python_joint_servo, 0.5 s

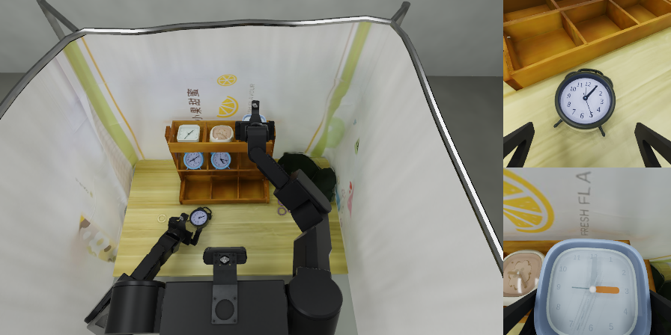R joints -61 10 47 -81 -24 -43 81, 631 -83 460, 73 1 -68, 1 -100 0, 91. L joints 1 -30 -31 84 26 -4 -18, 401 186 76, 71 -38 -59, -47 -88 0, 99. Camera -85 -39 1355, 52 -3 -85, -2 -100 3
right.servo_j([-1.068, 0.174, 0.813, -1.413, -0.410, -0.743, 1.420])
right.gripper.move(0.091)
left.servo_j([0.026, -0.518, -0.539, 1.473, 0.458, -0.064, -0.316])
left.gripper.move(0.099)

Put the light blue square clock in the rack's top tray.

right.servo_j([-1.100, 0.162, 0.797, -1.281, -0.509, -0.648, 1.374])
right.gripper.move(0.050)
left.servo_j([0.042, -0.471, -0.554, 1.384, 0.439, -0.043, -0.268])
left.gripper.move(0.100)
